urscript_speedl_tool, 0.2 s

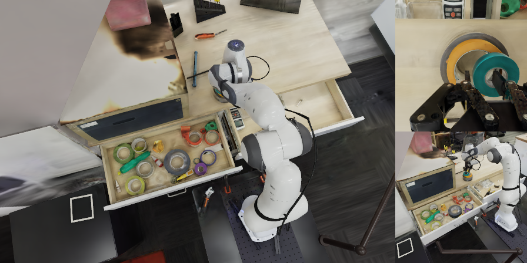R 153 1175 612, -1 100 -1, -96 -1 -29, 41. Camera 1269, 0 96 29, 100 0 0

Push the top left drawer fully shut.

speedl(in_tool([0.021, 0.007, -0.089, 0.01, -0.01, 0.00]), a=5)
rq_move(139)
